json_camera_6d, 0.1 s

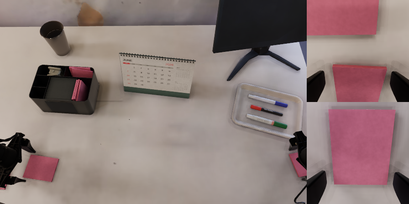R 471 197 817, 9 44 89, 19 87 -45, 90. L -415 206 828, 23 47 85, 13 -88 45, 90. Camera 849, -2 -44 -90
{"right": {"position": [0.471, 0.197, 0.817], "rotation": [0.978, -0.210, 0.001, 0.188, 0.872, -0.452], "gripper": 0.090}, "left": {"position": [-0.415, 0.206, 0.828], "rotation": [-0.966, -0.005, 0.259, 0.126, -0.882, 0.453], "gripper": 0.090}}

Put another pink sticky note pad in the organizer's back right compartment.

{"right": {"position": [0.473, 0.203, 0.825], "rotation": [0.974, -0.226, -0.010, 0.198, 0.871, -0.450], "gripper": 0.090}, "left": {"position": [-0.413, 0.210, 0.839], "rotation": [-0.964, -0.036, 0.263, 0.153, -0.884, 0.442], "gripper": 0.090}}
